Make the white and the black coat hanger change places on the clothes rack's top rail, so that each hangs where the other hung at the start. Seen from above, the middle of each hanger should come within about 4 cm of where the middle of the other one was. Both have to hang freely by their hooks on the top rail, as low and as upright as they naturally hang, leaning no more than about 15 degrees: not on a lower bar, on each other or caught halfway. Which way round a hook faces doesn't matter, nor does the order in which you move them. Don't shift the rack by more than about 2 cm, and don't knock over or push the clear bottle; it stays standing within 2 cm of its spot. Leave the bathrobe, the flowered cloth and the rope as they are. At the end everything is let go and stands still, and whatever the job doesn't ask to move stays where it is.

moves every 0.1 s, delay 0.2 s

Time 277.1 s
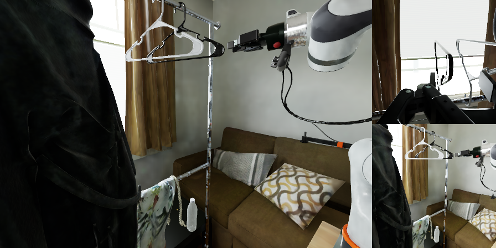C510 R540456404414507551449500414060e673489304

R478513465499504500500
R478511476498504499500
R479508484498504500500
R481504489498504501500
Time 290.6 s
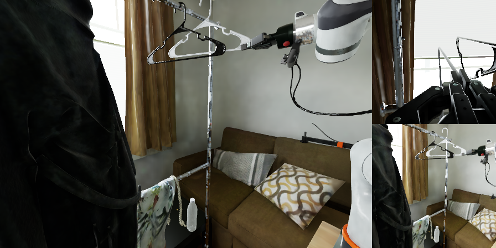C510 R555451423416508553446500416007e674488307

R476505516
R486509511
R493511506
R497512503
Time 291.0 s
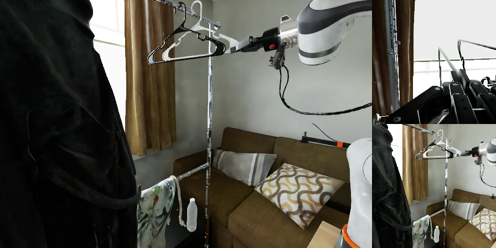C510 R546453428416510554446500416007e670482314

R497510500501498502493
R497510498501498502493
R497510497501497502493
R498510496501497502493
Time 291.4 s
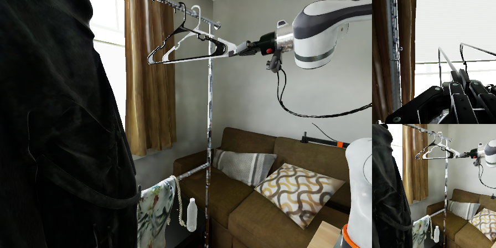C510 R545456430417510554445499416007e670481316

R498511496502497502493
R499511495502498502493
R499510494502498502493
R499507493501497502493
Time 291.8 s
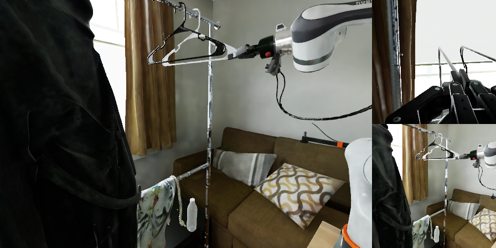C510 R545458431417510554445499416007e671481318

R499503493501497502493
R499502493501497502493
R499502493501497502493
R499501493501497502493
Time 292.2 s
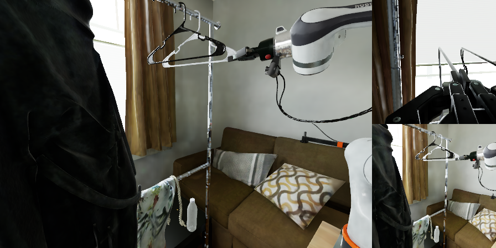C510 R545460431417510555445499416007e671482318

R499501494501497502493
R500500496
R500499498
hold
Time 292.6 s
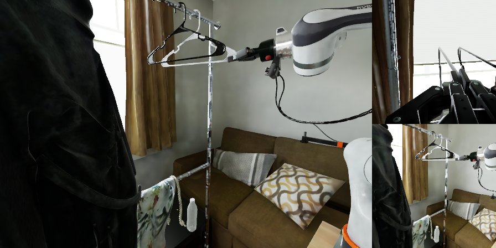C510 R545461429415508553447499415007e673483319

hold
hold
hold
hold
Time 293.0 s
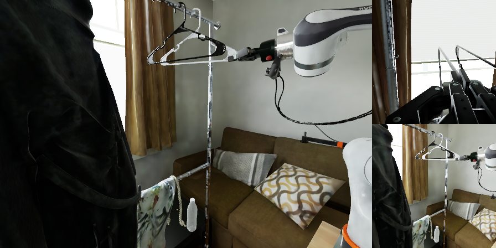C510 R545460429415507552448499415007e674484320

R500500501500501499540
R500500501500501499540
R500500501500501499540
R500500501500501499540
R513500493500501499531
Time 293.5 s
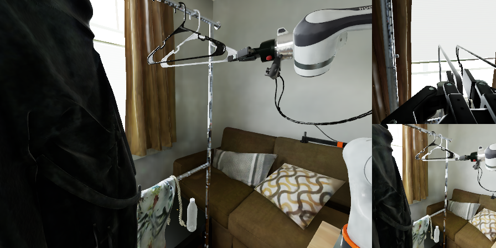C510 R545460429415507552448499415019e674484320

R526501485500501499521
R532502481500501499512
R537503470
R538503462
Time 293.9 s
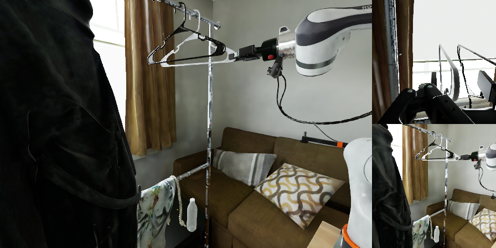C510 R548459428416507553447500415059e675485317

R533504461
R517502456498499501500
R502501454497499501500
R490500454497499501500
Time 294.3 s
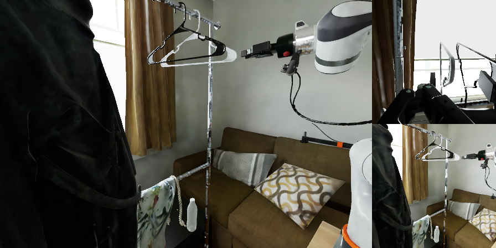C510 R558458421416507554446502416060e677493305

R491503467497499501500
R490503475496500501500
R490503481496500501500
R489502483496500501500
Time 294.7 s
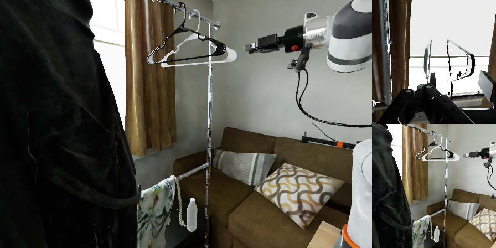C510 R556457409416506554446503416060e677498298

R489501485496500501500
R492501488496501502500
R494501491497501502500
R495502493497501502500
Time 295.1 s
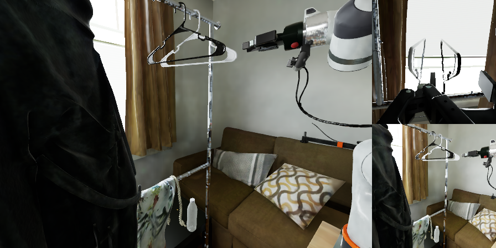C510 R552456404415507553447503415060e676499296

R495502494497501502500
R495501494496501502500
R495501495496502502500
R497501497497502502500
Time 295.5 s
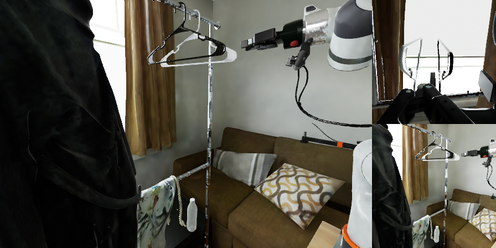C510 R550456401415507553447503415060e676498295

R499502500497502502500
R500503502497502502500
R501503502496501502500
R500502502496501502500
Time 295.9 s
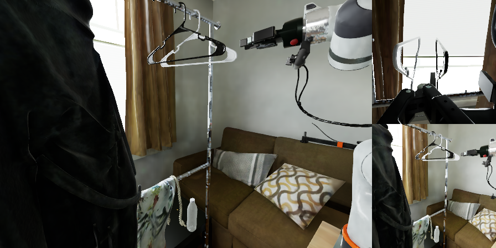C510 R549455400415506553447503415060e675498294

R501502502496501502500
R500502502497501501500
R500502502
hold
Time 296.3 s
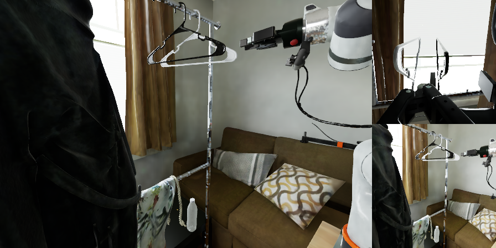C510 R549456400415506553447501415060e675498294

hold
hold
hold
hold
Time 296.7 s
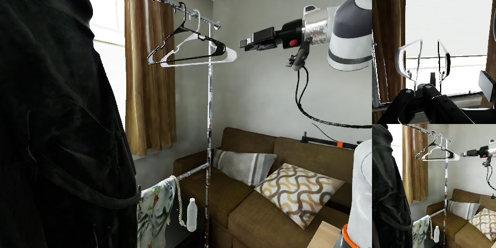C510 R549456401416507554446499416060e674497294

R488502508
R476505517
R476504517
R469503519
R469500519
R471497518
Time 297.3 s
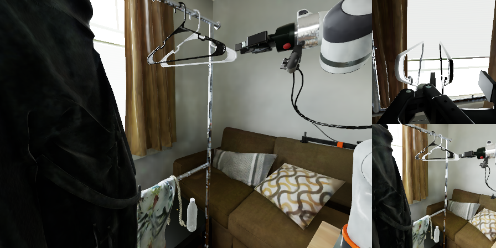C510 R545459404417508555445499417060e673493297

R474495517501497501500
R478494515502497501500
R481493512502498500500
R484493510503498500500
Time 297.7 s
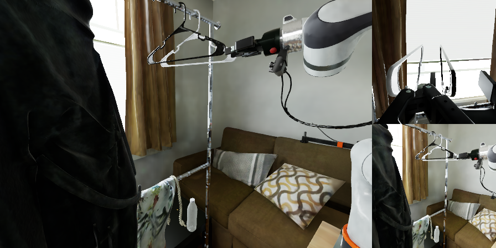C510 R537460408417508555445498417060e670485304

R487492508503498500500
R490493506503498500500
R490493506503498500500
R490493506503498500500
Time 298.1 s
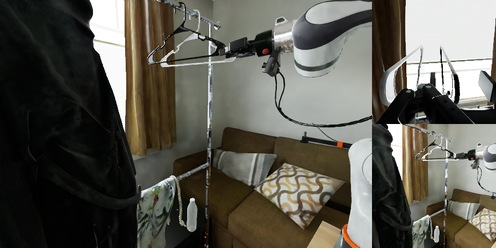C510 R534460411417508555445497417060e667481308

R490494505503498500500
R492494504503498500500
R494494503503498500500
R496494502503498500460
